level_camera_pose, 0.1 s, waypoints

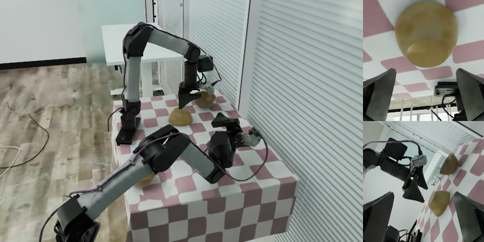R 168 587 994, 28 -29 92, 45 88 14, 86. L 5 629 1257, 0 100 0, -6 0 -100, 86. Camera 725, 0 50 86, 100 0 0
R542647498528471592545588514086 L501657564500600500494500400086

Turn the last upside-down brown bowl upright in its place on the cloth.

R542647498528471592545588515087 L501661564499600500494500400087
